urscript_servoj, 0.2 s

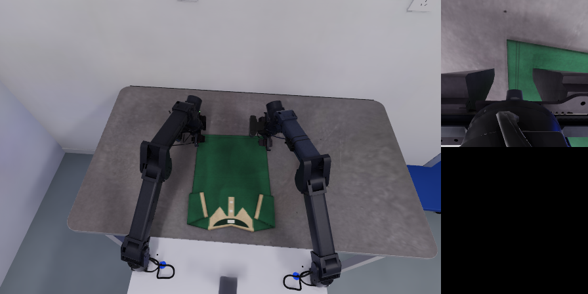R joints 15 148 137 -55 -11 -78, 559 -109 33, 30 30 -90, -94 -6 -33, 52. L joints -14 148 137 -60 12 -104, 549 146 29, 23 -28 -93, -97 -4 -23, 51. Camera -138 25 972, 55 4 -83, 8 -100 1
servoj([0.2594, 2.5784, 2.3838, -0.9598, -0.1885, -1.3648]) # right
rq_move(103) # right
servoj([-0.2385, 2.5787, 2.3834, -1.0541, 0.2105, -1.8177]) # left
rq_move(106) # left

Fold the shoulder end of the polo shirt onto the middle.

servoj([0.2587, 2.5882, 2.3671, -0.9116, -0.1907, -1.3645]) # right
rq_move(150) # right
servoj([-0.2472, 2.5933, 2.3861, -1.0212, 0.2034, -1.8335]) # left
rq_move(151) # left
